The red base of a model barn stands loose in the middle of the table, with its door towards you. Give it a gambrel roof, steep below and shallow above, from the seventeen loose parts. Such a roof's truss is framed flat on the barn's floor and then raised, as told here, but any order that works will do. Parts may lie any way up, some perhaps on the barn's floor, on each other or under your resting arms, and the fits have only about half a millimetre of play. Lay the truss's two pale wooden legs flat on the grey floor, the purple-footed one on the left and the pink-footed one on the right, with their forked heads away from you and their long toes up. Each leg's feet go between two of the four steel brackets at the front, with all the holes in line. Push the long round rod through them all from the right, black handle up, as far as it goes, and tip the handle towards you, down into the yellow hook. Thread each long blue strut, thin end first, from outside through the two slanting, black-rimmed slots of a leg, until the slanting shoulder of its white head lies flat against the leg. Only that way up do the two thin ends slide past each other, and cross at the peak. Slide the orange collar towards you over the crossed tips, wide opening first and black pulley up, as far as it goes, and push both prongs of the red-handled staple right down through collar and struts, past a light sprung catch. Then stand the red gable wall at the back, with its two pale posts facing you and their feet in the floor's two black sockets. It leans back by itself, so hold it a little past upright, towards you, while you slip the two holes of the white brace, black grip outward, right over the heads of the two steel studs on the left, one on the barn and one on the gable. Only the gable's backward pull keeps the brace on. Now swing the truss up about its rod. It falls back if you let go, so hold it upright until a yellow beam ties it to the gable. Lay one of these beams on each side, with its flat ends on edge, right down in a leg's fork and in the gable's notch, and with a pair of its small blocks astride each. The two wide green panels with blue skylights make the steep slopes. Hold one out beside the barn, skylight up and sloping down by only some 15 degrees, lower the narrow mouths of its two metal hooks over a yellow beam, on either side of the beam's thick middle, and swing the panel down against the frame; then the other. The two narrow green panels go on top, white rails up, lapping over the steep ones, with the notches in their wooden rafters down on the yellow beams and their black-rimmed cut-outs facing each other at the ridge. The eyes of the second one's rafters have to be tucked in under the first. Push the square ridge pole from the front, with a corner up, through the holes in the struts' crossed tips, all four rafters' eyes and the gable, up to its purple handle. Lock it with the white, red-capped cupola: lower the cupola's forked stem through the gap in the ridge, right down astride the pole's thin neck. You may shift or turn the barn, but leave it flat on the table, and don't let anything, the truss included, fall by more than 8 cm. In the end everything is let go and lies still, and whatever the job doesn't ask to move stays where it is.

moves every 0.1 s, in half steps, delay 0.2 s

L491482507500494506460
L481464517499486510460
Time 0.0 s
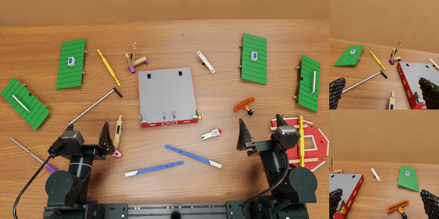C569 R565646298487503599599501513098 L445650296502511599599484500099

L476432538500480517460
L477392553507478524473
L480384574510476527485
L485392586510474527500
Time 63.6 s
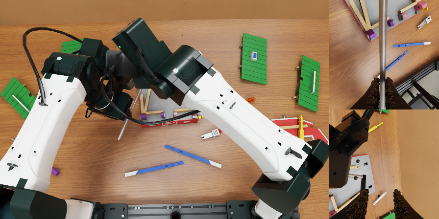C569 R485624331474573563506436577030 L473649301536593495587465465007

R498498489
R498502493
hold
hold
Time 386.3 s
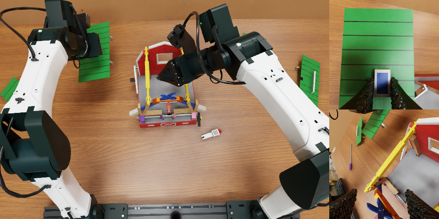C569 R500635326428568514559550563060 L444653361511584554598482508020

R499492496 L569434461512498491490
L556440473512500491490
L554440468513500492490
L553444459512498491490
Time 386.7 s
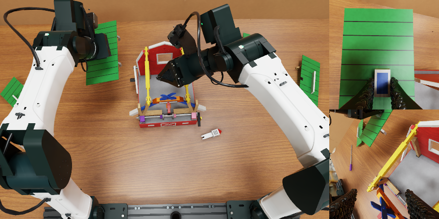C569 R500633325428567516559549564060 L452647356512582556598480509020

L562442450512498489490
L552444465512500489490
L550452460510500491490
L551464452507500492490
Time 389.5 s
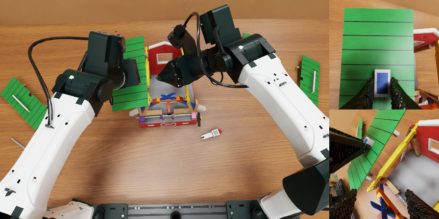C569 R500634325428567516560549563060 L474639332517578560596474506020

L500504500
L500506500
L500504500
L500504500
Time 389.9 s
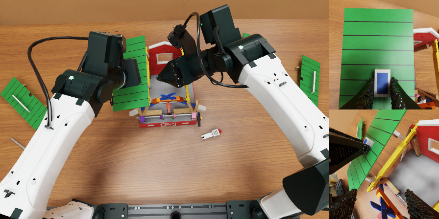C569 R500633325428567516560549563060 L474640332518578560596474505020

L500504500
L500504500
L499504502
L497504501
L497504501
L499504502
L499504502
L499504502
hold
L497504501
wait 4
L497504501
L496508501
L497512501
L497512501498500499490
L499510504
L499508504
L499506502
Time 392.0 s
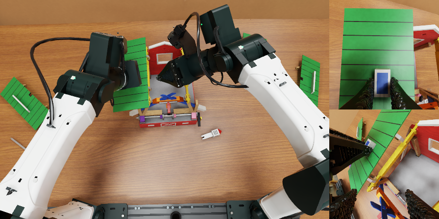C569 R500633325428567516560549563060 L474641332518579559597475505020

L499506502
L499506502
L499504502
hold
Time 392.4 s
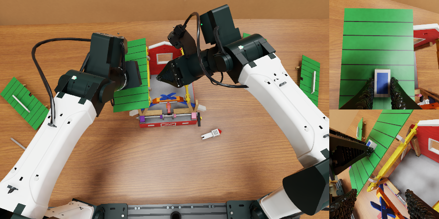C569 R500633325428567516560549563060 L474642332518579559597475505020

hold
hold
hold
hold
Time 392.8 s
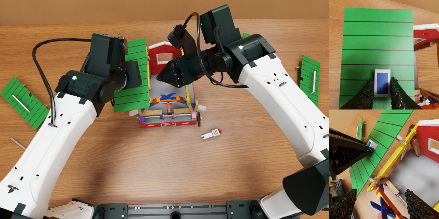C569 R500633325428567516560549563060 L475642332518579559597475505020

hold
hold
hold
hold
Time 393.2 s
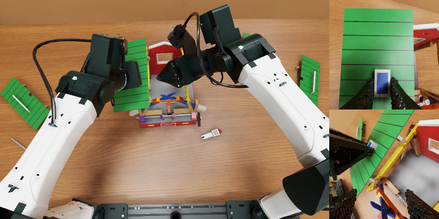C569 R500633325428567516560549563060 L474642332518579559596474505020

hold
L497500501
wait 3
L500500500
L498502499
hold
L498502499
L500500500
L499502502502500501490
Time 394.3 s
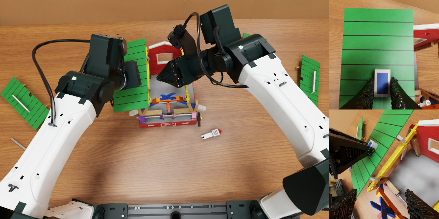C569 R500633325428567516560549563060 L474643332518579559596474505020

hold
L500502500
L498502499
L499502502
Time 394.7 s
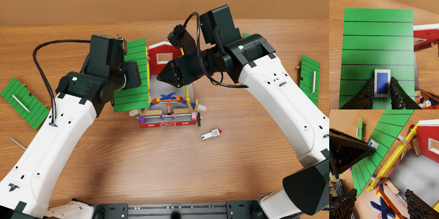C569 R500633325428567516560549563060 L474643332518578559596474505020

L499502502
L499504504
L499504504502500501490
L498504506
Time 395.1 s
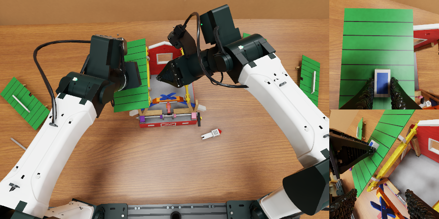C569 R500633325428567516560549563060 L474643333518578560596474505020

L498504506
L499504508
L499504508
L500504506
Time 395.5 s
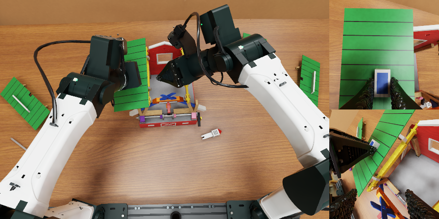C569 R500633325428567516560549563060 L474643333519578560596474504020

L500500506
L500498506
L500498506
L500498506
L501498504
L501496504
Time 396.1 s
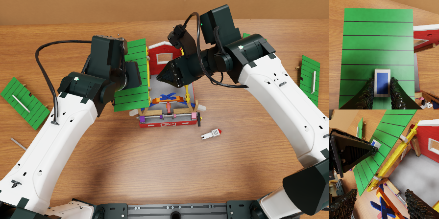C569 R500633325428567516560549563060 L474644333518578560596474504020

L501496504
L499494504
L499494502
L499494502
L499492502
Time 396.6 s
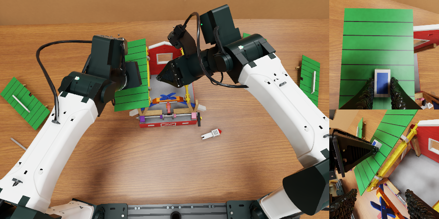C569 R500633325428567516560549563060 L474645334518578559596474505020

L499492502
L499492502
L499496502
hold
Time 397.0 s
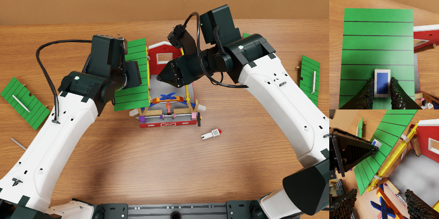C569 R500633325428567516560549563060 L474644334518578560597474504020

hold
L500498500
L501500498
L501502498
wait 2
L501504498
L501504498498500499490
L500506500
L500506500
L500506500
L500508500496500499490
L500508500
L500508500
L500506500496500501490
L500504500
L500504500496500501490
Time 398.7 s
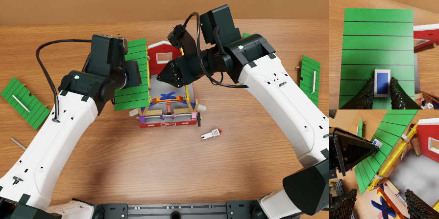C569 R500633325428567516560549563060 L474645334519578559596474504020

hold
L500504500496500499490
hold
L499502502496500499490
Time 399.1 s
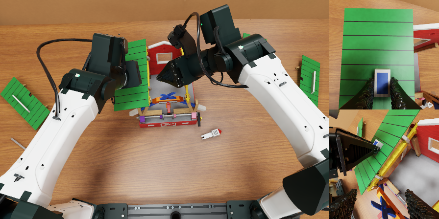C569 R500633325428567516560549563060 L474646334519580558596474505020

L500502500
L499504502496500501490
hold
L499504502
